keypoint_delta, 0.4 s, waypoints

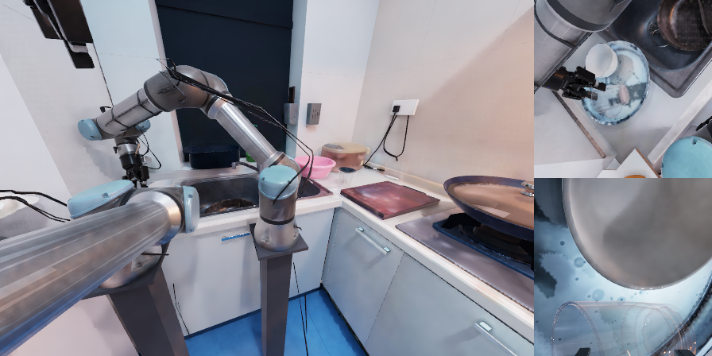R -570 334 660, 35 83 -44, 88 -45 -14, 57. L -331 -88 331, -36 82 44, 74 54 -40, 88. Camera 607, 0 38 93, 100 -1 0

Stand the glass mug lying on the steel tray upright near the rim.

R513485498548476493448527508 L500500500503503498497498502
